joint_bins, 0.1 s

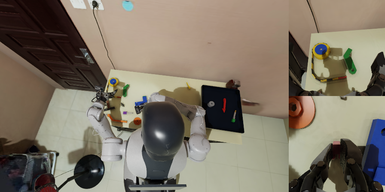R joints -24 -70 10 -92 -30 -37 61, 317 83 31, -16 48 -86, 95 30 -1, 12. L joints 83 -85 -123 -127 50 -33 -62, 457 339 256, 93 -27 -24, -28 -96 1, 121. Camera 26 56 1227, 34 1 -94, -1 -100 -1

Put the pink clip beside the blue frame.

128 128 128 128 128 128 128 0 128 128 128 128 128 128 128 255
